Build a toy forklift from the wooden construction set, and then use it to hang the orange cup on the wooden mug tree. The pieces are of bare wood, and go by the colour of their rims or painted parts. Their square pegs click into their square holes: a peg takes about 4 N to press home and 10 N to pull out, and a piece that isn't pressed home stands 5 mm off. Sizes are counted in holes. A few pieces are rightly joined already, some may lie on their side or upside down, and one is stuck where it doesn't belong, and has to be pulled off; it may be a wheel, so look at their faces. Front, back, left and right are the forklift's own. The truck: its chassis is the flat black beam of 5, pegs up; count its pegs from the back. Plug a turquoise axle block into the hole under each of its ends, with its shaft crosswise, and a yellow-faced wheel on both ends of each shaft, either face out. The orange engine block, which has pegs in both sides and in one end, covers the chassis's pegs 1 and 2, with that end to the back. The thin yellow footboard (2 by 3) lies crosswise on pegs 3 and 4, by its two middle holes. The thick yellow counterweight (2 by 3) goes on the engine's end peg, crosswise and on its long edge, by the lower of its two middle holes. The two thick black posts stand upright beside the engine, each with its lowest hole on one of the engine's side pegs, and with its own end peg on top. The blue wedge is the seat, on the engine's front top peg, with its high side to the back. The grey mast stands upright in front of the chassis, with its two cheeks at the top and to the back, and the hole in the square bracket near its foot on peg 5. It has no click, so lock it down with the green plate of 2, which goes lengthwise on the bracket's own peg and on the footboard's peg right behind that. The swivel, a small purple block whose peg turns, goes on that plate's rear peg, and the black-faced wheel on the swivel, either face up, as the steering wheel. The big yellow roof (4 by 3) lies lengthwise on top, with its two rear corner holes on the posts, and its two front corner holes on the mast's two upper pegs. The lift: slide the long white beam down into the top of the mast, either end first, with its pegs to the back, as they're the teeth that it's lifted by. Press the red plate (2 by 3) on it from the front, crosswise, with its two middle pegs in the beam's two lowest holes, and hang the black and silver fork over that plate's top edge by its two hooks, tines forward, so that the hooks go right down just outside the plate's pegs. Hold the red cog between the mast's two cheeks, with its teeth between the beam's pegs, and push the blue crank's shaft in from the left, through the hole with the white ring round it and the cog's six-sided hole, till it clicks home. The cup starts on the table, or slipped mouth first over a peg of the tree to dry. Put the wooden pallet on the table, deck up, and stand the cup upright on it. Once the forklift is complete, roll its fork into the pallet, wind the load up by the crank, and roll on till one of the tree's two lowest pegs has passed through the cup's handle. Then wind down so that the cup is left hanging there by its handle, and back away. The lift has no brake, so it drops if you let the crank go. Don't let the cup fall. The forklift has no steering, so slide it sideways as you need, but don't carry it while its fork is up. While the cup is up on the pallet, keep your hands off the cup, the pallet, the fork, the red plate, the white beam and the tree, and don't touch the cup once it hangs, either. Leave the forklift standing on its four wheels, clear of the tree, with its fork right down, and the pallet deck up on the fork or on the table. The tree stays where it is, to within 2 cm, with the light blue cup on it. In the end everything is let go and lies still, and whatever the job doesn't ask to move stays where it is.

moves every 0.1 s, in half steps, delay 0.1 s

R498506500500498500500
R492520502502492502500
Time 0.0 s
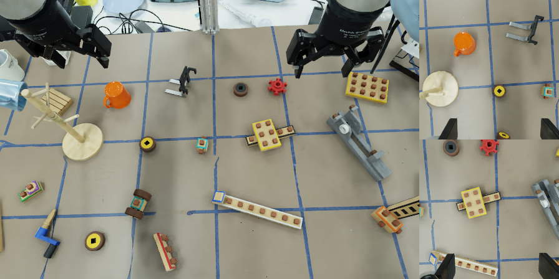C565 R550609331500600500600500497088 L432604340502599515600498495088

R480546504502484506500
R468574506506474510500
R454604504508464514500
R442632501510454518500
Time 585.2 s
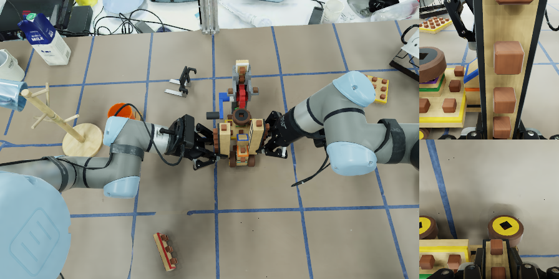C565 R527676323450587500500500400032 L504678322587549501501501400032

L498498510
L498500510
L498500508
L498500506
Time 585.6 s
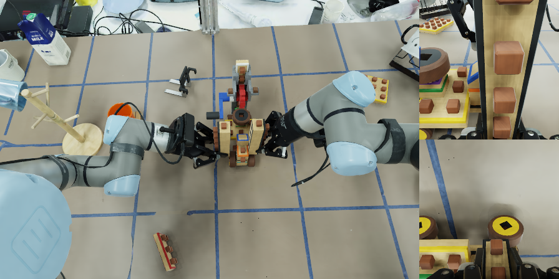C565 R527676323450587500500500400032 L504678323587549501501501400032

L498500504
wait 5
L506500500
L510500500
L514500500500500502490
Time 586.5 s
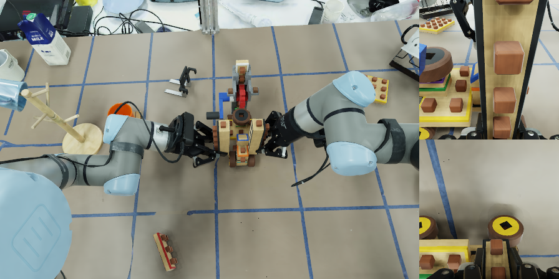C565 R527676323450587500500500400032 L503678324587549502501501400032

L514500500
L514500500
L512500500
L512500498
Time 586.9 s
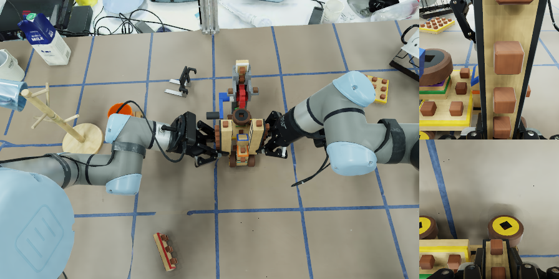C565 R527676323450587500500500400032 L505678324587550502502501400032

L512500498
L512500498
L512500498
L512500500
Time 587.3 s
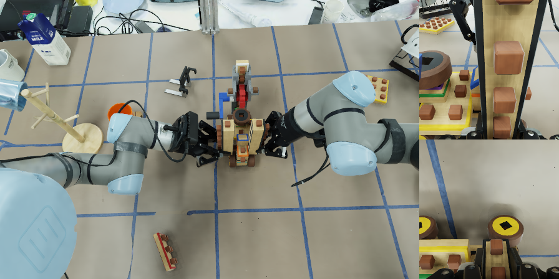C565 R527676323450587500500500400032 L506678324587550502502501400032

L512502500
L510500500
L508500500
L508500500
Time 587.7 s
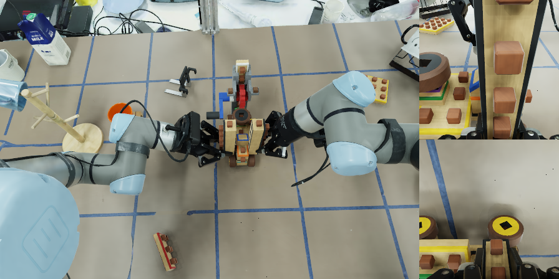C565 R527676323450587500500500400032 L507678324587550502502500400032

L506500500
L508500500
L508500500
L508500500
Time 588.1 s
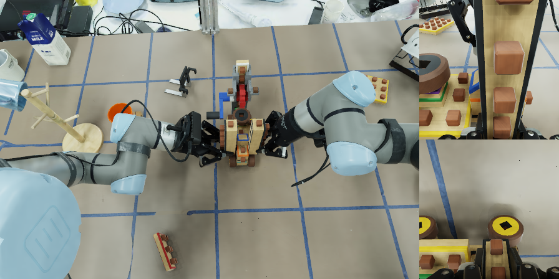C565 R527676323450587500500500400032 L508678324587550502502500400032

L508500500
L508500500
L508500500
L508500500
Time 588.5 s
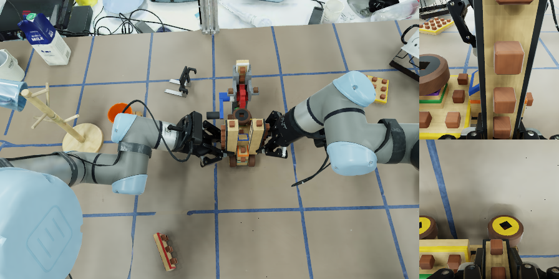C565 R527676323450587500500500400032 L508678324587550502502500400032

L510500500
L508500500
L506500500
L506500498
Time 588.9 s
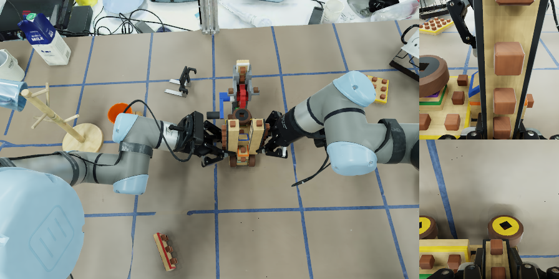C565 R527676323450587500500500400032 L509678324587550502502500400032

L504500498
L504500498
L500500500
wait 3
L498500498
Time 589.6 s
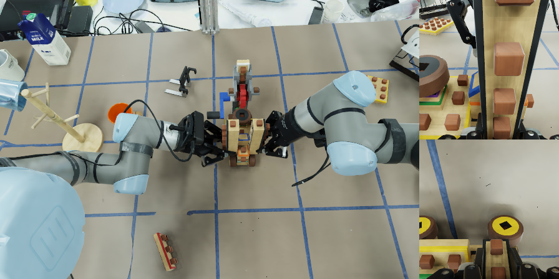C565 R527676323450587500500500400032 L509678324587550502502501400032

L498498498
L498498498500500500514
hold
hold
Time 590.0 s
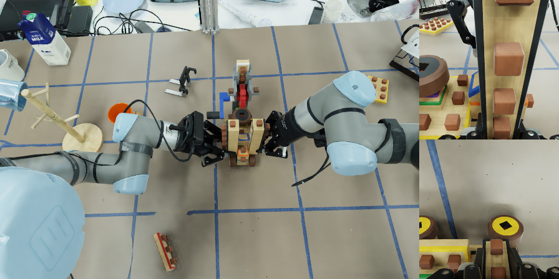C565 R527676323450587500500500400032 L509678324587550501501501400032

hold
hold
L498498500500500500492
L500498500500500500490
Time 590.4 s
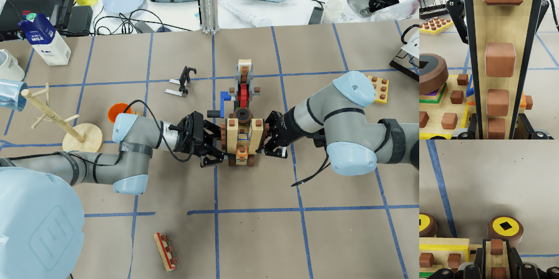C565 R526676323450586500500500400032 L509678324587550501501500400046

L500498500500500500490
L500500500500500500490
L500500500500500500494
hold
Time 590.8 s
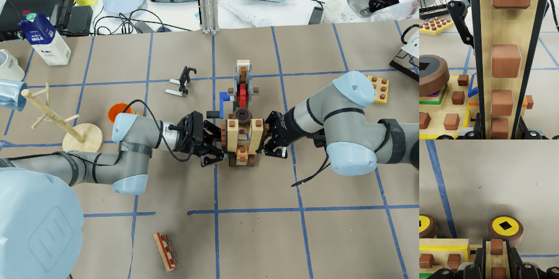C565 R527676323450587500500500400032 L509678324587550502502500400036

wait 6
L484480500
L468462500
L450442501
L440430501
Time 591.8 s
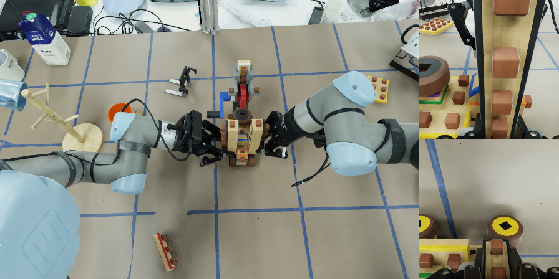C565 R527676323450587500500500400032 L507676324587550501501500400036

L452442500
L466458498
L480476498
L490488500
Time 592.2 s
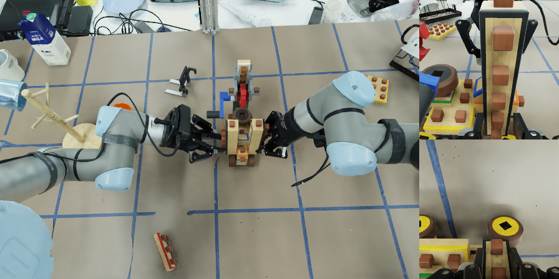C565 R527676323450587500500500400032 L502669324587550501501500400036

L494494500
L498496500
hold
hold
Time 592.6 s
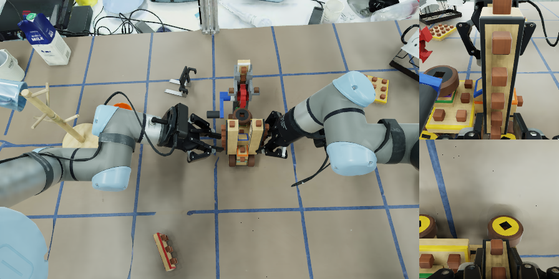C565 R527676323450587500500500400032 L501668324587550501501500400036

hold
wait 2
R500500500500500500514
R500500500500500500510
R500500500500500500510
